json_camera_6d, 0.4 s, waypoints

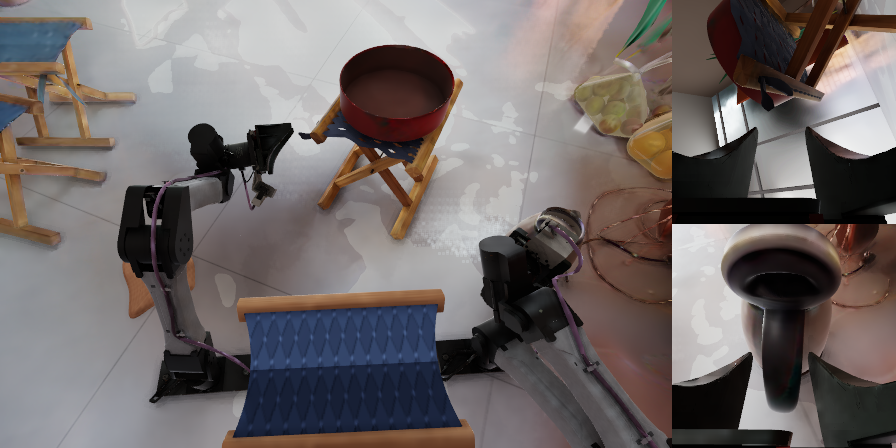R 413 68 747, 71 -44 54, 68 62 -39, 60. L -112 -214 818, 99 -17 3, -4 -6 100, 51. Camera 850, -2 -52 -85
{"right": {"position": [0.413, 0.068, 0.747], "rotation": [0.164, -0.647, -0.745, 0.681, 0.621, -0.389], "gripper": 0.060}, "left": {"position": [-0.112, -0.214, 0.818], "rotation": [0.166, 0.984, 0.065, -0.039, -0.060, 0.997], "gripper": 0.051}}

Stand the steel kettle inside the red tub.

{"right": {"position": [0.425, 0.079, 0.778], "rotation": [0.161, -0.644, -0.748, 0.656, 0.636, -0.406], "gripper": 0.060}, "left": {"position": [-0.112, -0.214, 0.818], "rotation": [0.165, 0.984, 0.065, -0.039, -0.060, 0.997], "gripper": 0.052}}
